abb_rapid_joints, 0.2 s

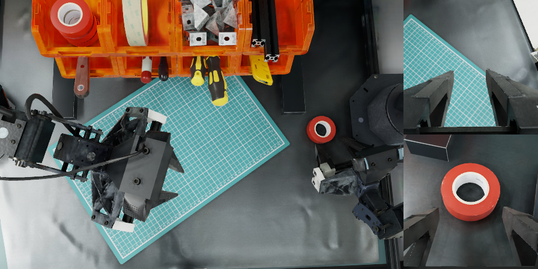R joints 63 11 52 -33 76 162, -61 -316 40, 79 18 -58, 23 -97 1, 56. L joints -18 -5 8 2 44 -2, -139 23 282, -20 -66 -72, -96 29 -1, 28. Camera -165 1 800, 17 -4 -98, -3 -100 4
T_ROB_R: MoveAbsJ [62.9,11.0,51.9,-32.9,76.0,161.9], vmax, fine, tool0;
T_ROB_R: g_MoveTo 55.6;
T_ROB_L: MoveAbsJ [-18.0,-5.5,8.1,1.8,44.3,-1.9], vmax, fine, tool0;
T_ROB_L: g_MoveTo 28.1;

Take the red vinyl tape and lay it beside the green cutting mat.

T_ROB_R: MoveAbsJ [63.8,3.5,49.4,-31.3,83.8,157.3], vmax, fine, tool0;
T_ROB_R: g_MoveTo 56.4;
T_ROB_L: g_MoveTo 28.4;
